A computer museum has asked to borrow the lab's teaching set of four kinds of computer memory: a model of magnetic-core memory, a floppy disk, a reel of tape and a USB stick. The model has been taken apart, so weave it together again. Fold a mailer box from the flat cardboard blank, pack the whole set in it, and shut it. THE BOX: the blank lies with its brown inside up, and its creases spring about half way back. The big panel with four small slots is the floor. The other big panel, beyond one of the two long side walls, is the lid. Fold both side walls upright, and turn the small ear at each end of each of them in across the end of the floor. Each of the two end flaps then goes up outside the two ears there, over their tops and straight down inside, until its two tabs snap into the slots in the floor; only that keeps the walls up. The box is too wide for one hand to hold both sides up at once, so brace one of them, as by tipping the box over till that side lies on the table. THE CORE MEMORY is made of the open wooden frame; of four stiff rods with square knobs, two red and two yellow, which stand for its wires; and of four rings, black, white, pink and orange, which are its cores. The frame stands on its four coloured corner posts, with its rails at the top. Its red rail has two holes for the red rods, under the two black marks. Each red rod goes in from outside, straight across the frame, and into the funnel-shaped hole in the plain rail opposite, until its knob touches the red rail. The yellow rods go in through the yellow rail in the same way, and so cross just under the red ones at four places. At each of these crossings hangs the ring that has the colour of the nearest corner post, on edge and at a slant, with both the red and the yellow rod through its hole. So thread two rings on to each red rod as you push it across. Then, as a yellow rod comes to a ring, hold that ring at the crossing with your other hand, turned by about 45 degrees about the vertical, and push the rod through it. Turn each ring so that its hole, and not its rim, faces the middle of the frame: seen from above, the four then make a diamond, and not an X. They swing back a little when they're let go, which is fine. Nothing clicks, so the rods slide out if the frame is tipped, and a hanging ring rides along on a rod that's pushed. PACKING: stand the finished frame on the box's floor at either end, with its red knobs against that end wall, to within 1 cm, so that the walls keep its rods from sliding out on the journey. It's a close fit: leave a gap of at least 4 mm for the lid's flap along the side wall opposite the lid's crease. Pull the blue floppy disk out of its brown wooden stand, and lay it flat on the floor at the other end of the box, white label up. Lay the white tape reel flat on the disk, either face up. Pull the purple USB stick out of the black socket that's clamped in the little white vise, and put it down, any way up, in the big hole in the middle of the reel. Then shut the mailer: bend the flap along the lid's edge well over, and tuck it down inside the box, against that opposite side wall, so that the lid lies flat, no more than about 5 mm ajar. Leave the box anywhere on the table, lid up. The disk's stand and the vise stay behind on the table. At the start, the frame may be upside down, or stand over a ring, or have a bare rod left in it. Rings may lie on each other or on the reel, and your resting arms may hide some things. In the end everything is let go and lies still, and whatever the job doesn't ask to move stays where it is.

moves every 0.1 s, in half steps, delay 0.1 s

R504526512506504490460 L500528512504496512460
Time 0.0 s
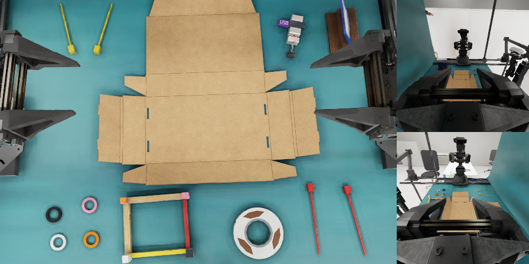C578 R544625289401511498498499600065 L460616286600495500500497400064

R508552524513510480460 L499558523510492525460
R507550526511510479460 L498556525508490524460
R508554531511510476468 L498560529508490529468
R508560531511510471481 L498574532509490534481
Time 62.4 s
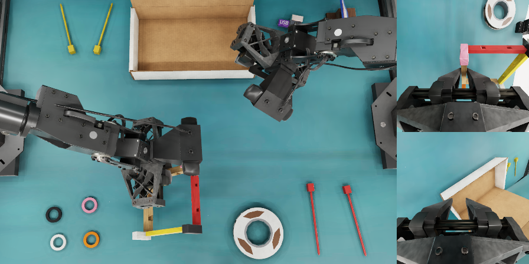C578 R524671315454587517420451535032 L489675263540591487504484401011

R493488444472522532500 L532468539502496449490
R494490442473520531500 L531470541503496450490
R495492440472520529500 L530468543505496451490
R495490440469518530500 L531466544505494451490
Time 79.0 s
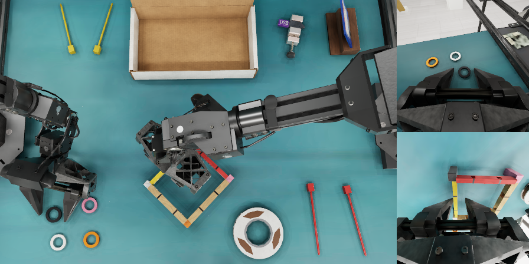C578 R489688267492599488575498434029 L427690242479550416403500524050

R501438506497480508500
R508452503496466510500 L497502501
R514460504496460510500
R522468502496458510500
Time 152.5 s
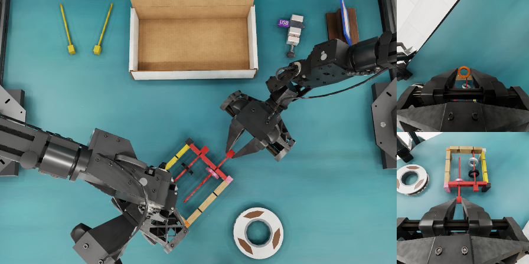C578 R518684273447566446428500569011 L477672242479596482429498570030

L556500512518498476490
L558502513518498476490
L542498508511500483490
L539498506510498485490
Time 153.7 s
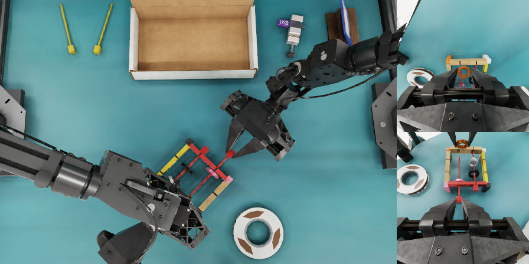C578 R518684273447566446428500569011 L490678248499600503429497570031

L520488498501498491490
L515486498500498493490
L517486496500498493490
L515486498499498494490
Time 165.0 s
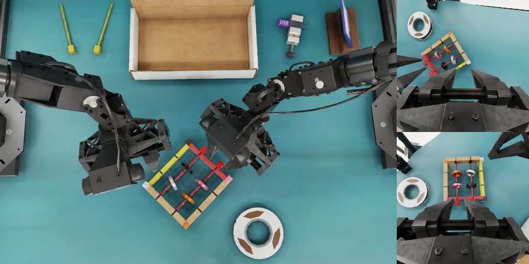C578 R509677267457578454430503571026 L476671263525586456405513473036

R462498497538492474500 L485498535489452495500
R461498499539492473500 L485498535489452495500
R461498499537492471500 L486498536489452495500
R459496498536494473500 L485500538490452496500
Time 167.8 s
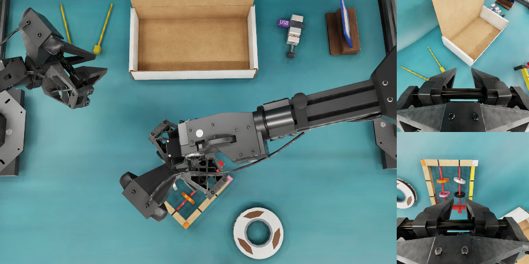C578 R496678265494600493427500569026 L452670319561564547568489427036

L481530540498454506500
L487532539500456507500
L490532534502460508500
L493530529504466509500
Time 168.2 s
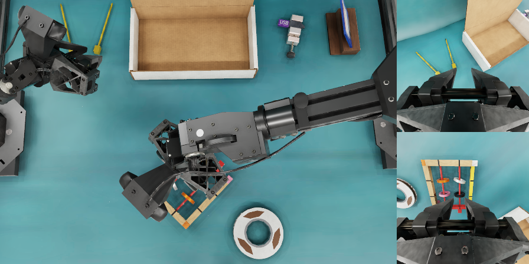C578 R496678265494600493427500569026 L447676326543567561586490451036

L498524522504472509500
L501514513503484507500
L504512509502488504500
L504512509502488504500
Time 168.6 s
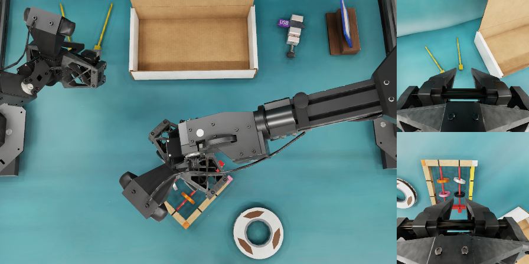C578 R495678265494600493427500569026 L445680330529568568594495465036

L504512509504488505500
L504514509504488505500
L504512509505488503500
L504512509505488503500
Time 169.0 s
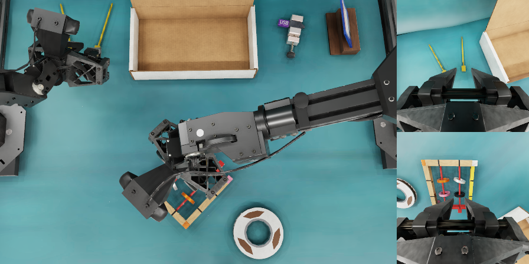C578 R496678265494600493427500569026 L444682332521567571596498473036

L504508505503492502500
L506504502
L508500498
L508500498
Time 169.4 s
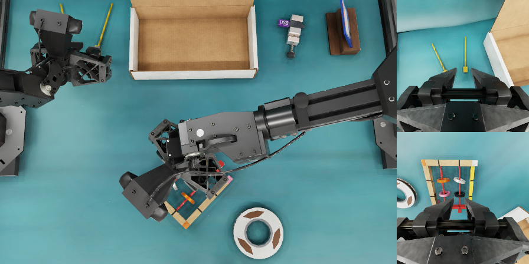C578 R496678265494600493427500569026 L444683333517567572598499478036

L508500498
L508500498
L508500498
L506498499
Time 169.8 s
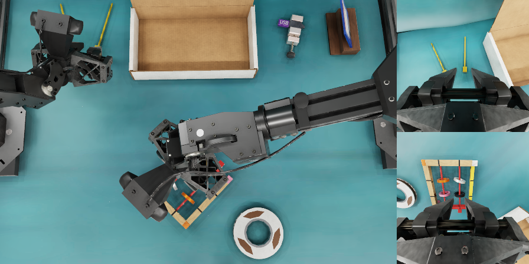C578 R496678265494600493427500569026 L444683333517567573598499478036

hold
hold
hold
R500516500500500500509 L502510504
R500528500500500500509 L501520506
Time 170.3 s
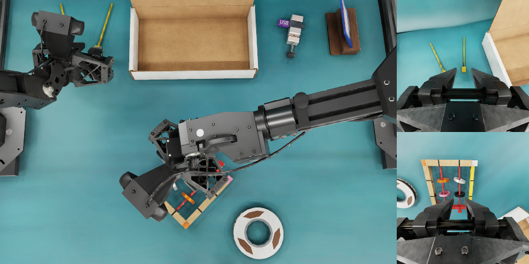C578 R496678265494600493427500569026 L445683333517566573598499478036

R502538501501500498505 L502524508
R504536500 L500520507
R509542501502500494500 L497516508
R509544501500500493500 L497514508
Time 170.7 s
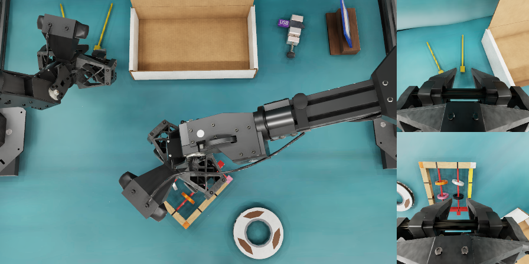C578 R494679265491599493428498569034 L446687333518566573597499477036

R509544501500500493500 L497512508
R509542501502500494500 L496512510
R509542501502500494500 L495512508
R509540501502500494500 L496512507
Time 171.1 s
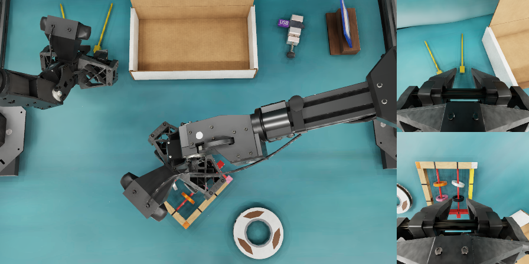C578 R494683265491599493428499569034 L446689334518566573597499476036

R509536501502500494500 L496508507
R511530502502498494500 L495504504
R511526502502498494500 L492502505
R511526502502500494500 L495500504
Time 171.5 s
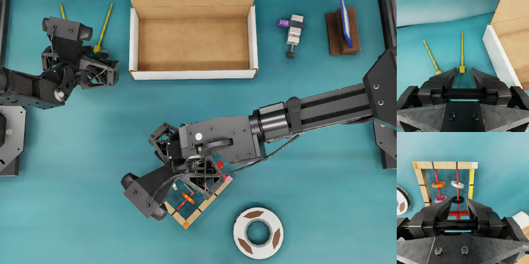C578 R494684265491599493428498569034 L446690334518566573597499476036

R512526500500500493500 L492500505
R512526500500500493500 L494502506
R507520500 L493502503
R504510500 L496500502
R502504501
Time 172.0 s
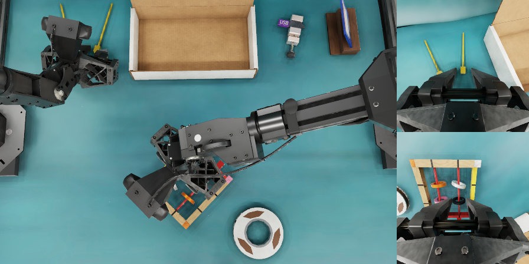C578 R495687265494600493428500569034 L446690335518566573597499477036

R503504499
hold
hold
hold
R500500500502500501467 L498500499499500502464
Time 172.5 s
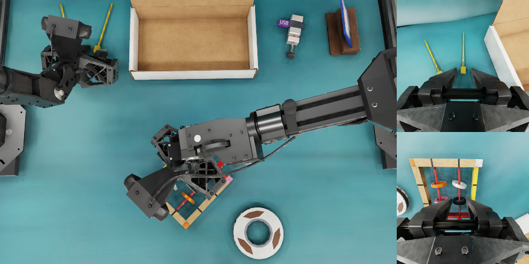C578 R496687265494600493427501569034 L446690335518566573597499477036

R499500502500500500467 L498500499499500502464
R499500502500500500471 L500500500500502500478
R499500502500500500471 L500500500500500500490
R499500497500500500471 L500500500500500500490
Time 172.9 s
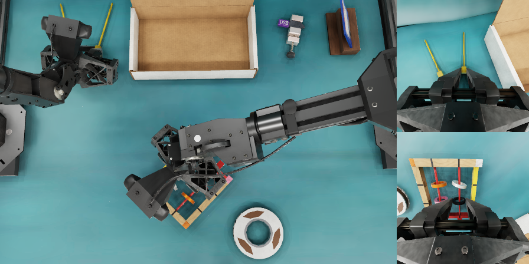C578 R496687265494600493427501569031 L446690335517567572597499477011

L500500500500500500490
R499496502 L501472498
R499492502 L499444497
R497488501 L504438493497516498490
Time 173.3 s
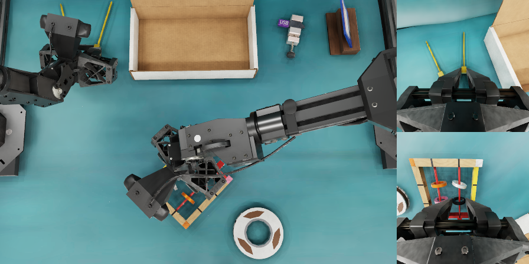C578 R496687265494600493427501569031 L445689335517567572597500477011

R497486501 L509448489492530495490
R497488501501494503490 L508462484490540496490
R496488500501488503490 L506468483492542497490
R496488500501482503490 L511472476495544497490
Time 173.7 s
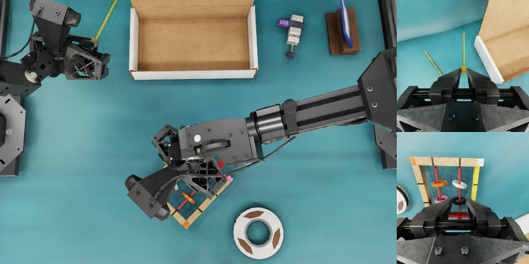C578 R496687266496600493426501567031 L447678333531569565592496460011

R496488500499480502490 L512476474498544499490
R494488501499472502490 L513482473501546503490
R494490501499466502490 L514484471502546504490
R494492498499462502490 L516490467502546504490
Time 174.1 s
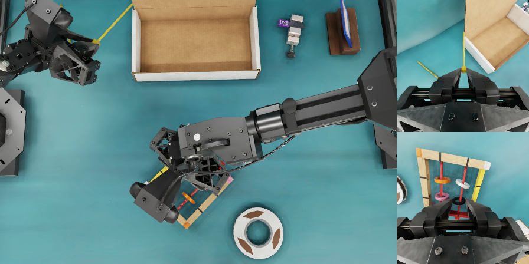C578 R497687266497600493416501554031 L449673329548569554577495437011

R491490499499462502490 L515494465504546505490
R493492500499460502490 L515496465504544505490
R493490500498460503490 L515500465504544505490
R494492498499460502490 L517502466504544505490
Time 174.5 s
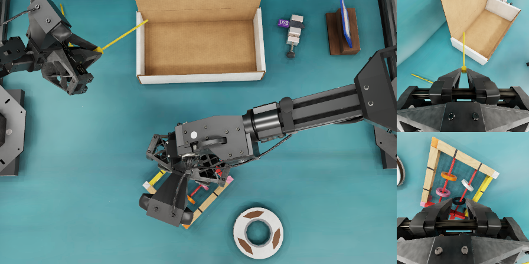C578 R497687266499600492405502530031 L452671324560568541557499418011

R492492497499462502490 L515504465505546508490
R492492497501460503490 L515504465507546507490
R492492497499460502490 L515504465506546506490
R494492498499476502490 L518504464506546506490
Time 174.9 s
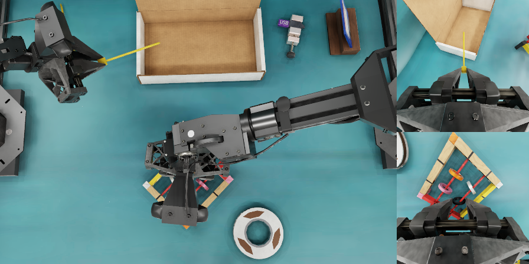C578 R497687266501600492400502505031 L454671318567569527533505406011

R494492498499492502490 L520502468504544505490
R494492498 L523504467502544504490
R494492498 L522506469502544504490
R494492498 L523506472502544501490
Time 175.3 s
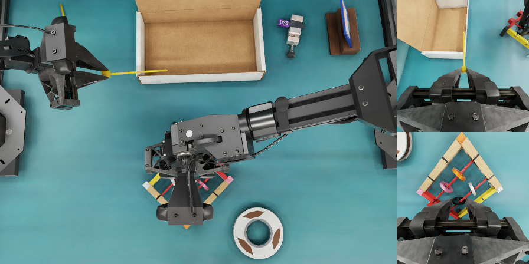C578 R497687266502600492400502498031 L456672312570571510505509401011

R494492498 L523508472499544502490
R496492500 L522512473497544501490
R496496500 L522514473497544501490
R497496501 L519518477493544500490
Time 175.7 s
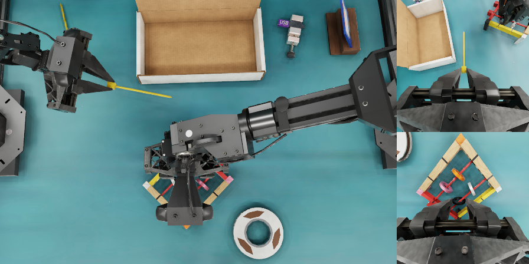C578 R497687265501600491400501498031 L459674307568572492478510403011

L519520477491544499490
L516524482489542498490
L515524481488542497490
L515526484485542493490
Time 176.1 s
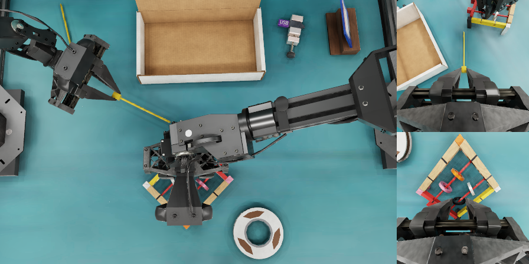C578 R497686265501600491400501498031 L460679302563572471452506412011

L514528485482542491490
L517522485482534491490
L517514485485524493490
L517506487490516494490
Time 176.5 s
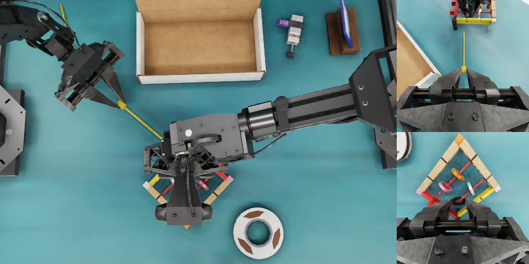C578 R497686266501600491400501498031 L462684300556567451434501425011

L517502487495508497490
L519498486497504498490
L521494482
L522494483
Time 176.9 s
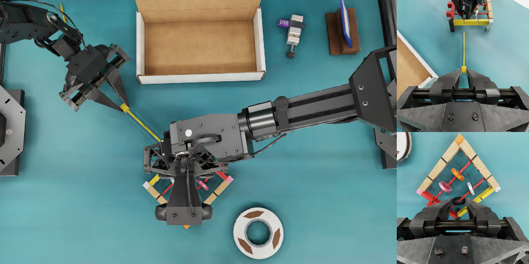C578 R497686266501600491400501498031 L463685298555565447431500428011

L522496483
L516496486
L513496491
L510496495
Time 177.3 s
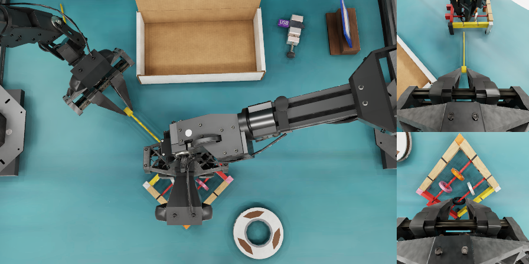C578 R497686266501600491400501498031 L465686297554565447430500428011

L509494496
L509494496
L509494494
L506496494
L505498496
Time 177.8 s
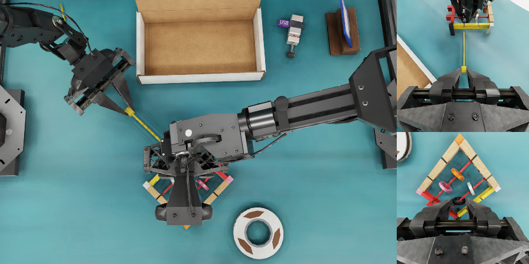C578 R497686266501600491400501498031 L466685296555565447430500428011

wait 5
L498500499
R501498498 L501498498
R500496500
hold
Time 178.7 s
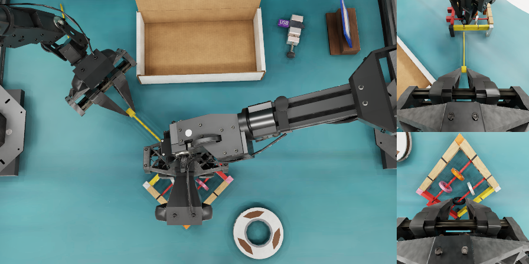C578 R497686266501600491400501498031 L466685296555564446430500428011

L500498500500502500490
L504498498
L508498495
L510500492
L511502490
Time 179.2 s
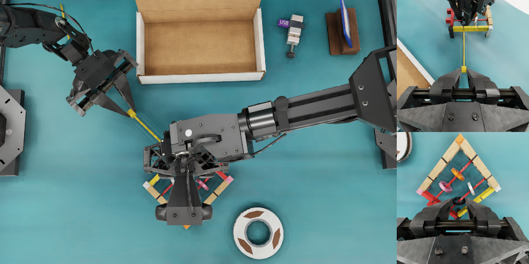C578 R497686266501600491400501498031 L467685295554564446429500429011

L508502491
L510502492
L511502490
L514502490
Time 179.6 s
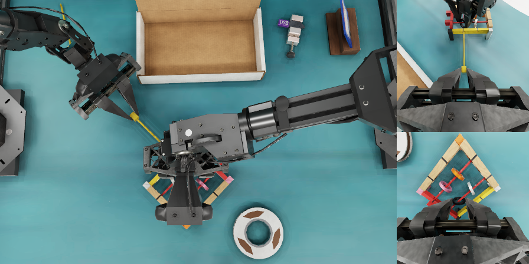C578 R497686266501600491400501498031 L469684293554564446429500429011

L514502490
L514502490
L514502490
L512502489
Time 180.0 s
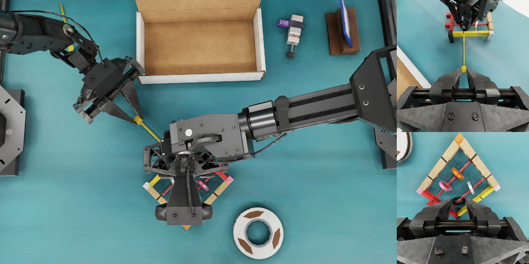C578 R497686266501600491400501498031 L471684291554564445429500429011

L512502489
L514502490
L514502490
L512502489
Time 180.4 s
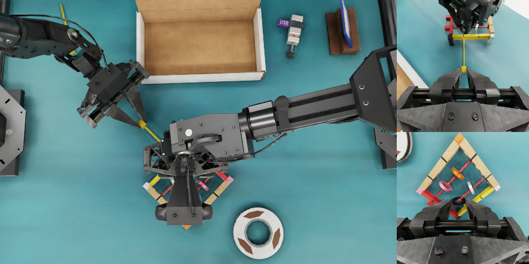C578 R497686266501600491400501498031 L473684289554564445429500429011

L514502490
L514502490
L514502490
L514502490
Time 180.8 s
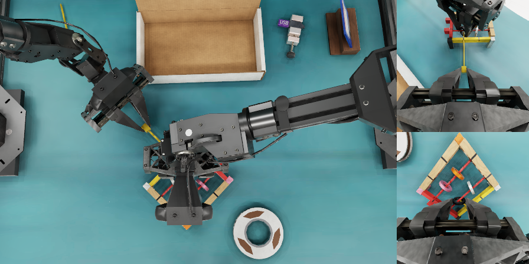C578 R497686266501600491400501498031 L475685287554564445429500429011

L514502490
L514502490
L509500494
L506502499
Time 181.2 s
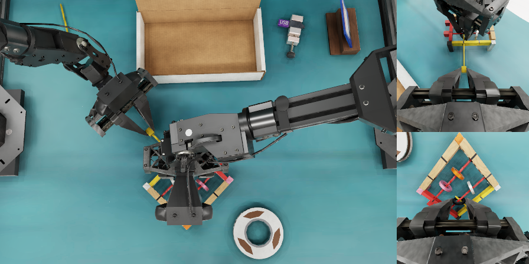C578 R497686266501600491400501498031 L477685285554564445429500429011

hold
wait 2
R500500500500500500514
R501504498500500500505
R500506500
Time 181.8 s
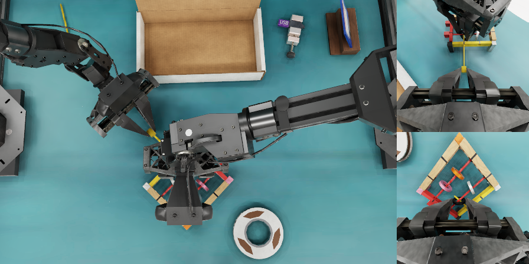C578 R497686266501600491400501498035 L478685285554564446429500429011

R501504498
R504468498
R507434497498504499500
R507438493494518501500
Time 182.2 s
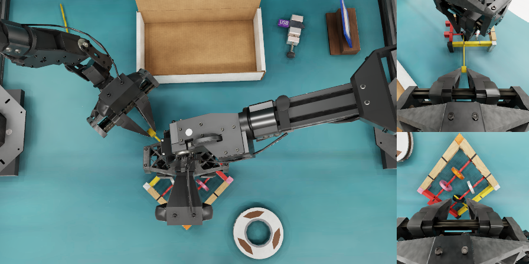C578 R497684266501600491400501498036 L478685285554564446429500429011

R509462486493530503500
R512490484491536504500
R518504483492538502500
R520508484490538501500
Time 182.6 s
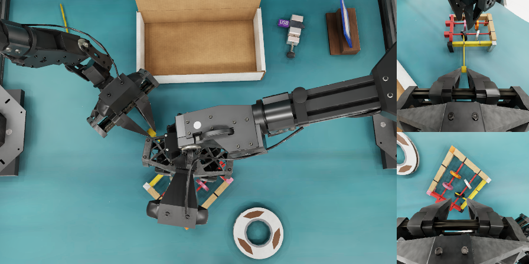C578 R497676264496599487401498516036 L478685285554564446429500429011

R520508480490538501500
R523508479490536501500
R523510475490536501500
R522510476492534502500
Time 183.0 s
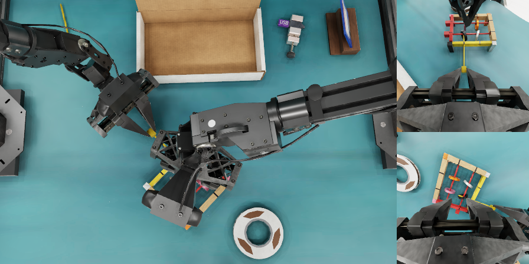C578 R498676262491598484407498538036 L478685285554564446429500429011

R522510476492532502500
R519510481493524500500
R519510481493522500500
R519510481493526500500
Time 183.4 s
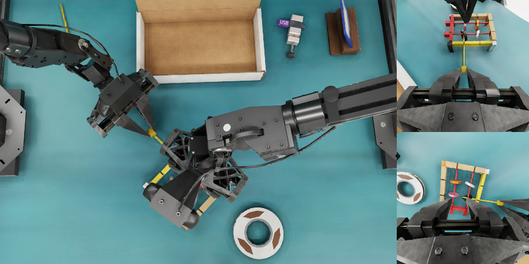C578 R500676260485597481418499558036 L478685285554564446429500429011

R518510483494522501500
R514510485498512499500
R511510490
R511512493
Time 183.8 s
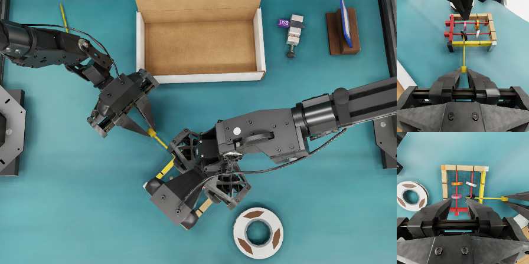C578 R501676258481596481426499567036 L478685285554564446429500429011

R511512493
R510512492
R511512493
R508510495
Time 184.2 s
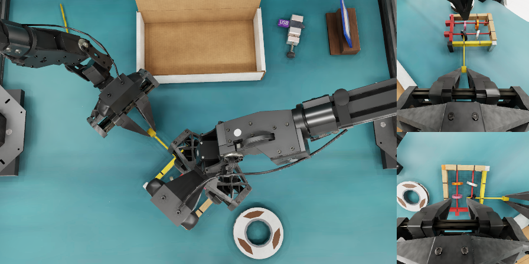C578 R502676258482596481426500567036 L478685285554564446429500429011

R505508496
R503506499
hold
hold
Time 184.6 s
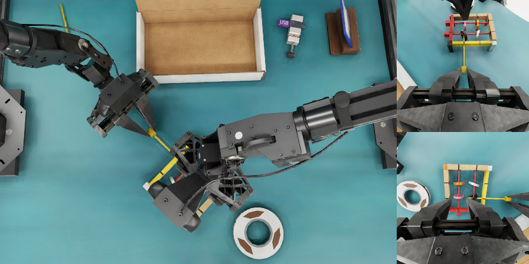C578 R503677257482597481426500567036 L478685285554564446429500429011

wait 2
R500516500
R502528501498498499500
R503538499
R502536501
